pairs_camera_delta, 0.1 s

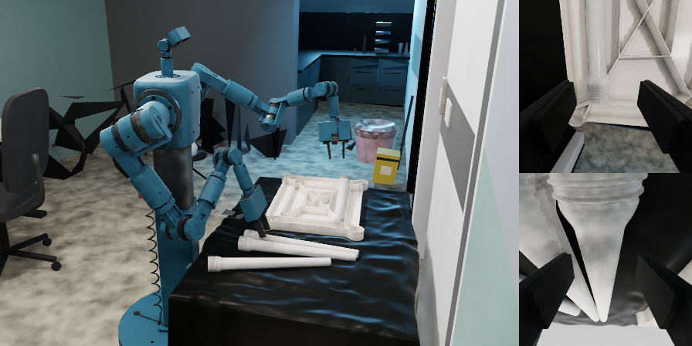R 17 210 1823, 35 91 23, 27 -33 91, 52. L 342 -76 2204, 9 99 14, -96 5 26, 53. Camera 881, 0 -94 -34

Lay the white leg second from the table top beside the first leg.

R: position x=-1 y=+2 z=+1 rotation rx=-0.1 ry=-0.2 rz=+0.1 grip=-1 | L: position x=+0 y=+1 z=-3 rotation rx=+0.2 ry=-0.1 rz=+0.0 grip=-1
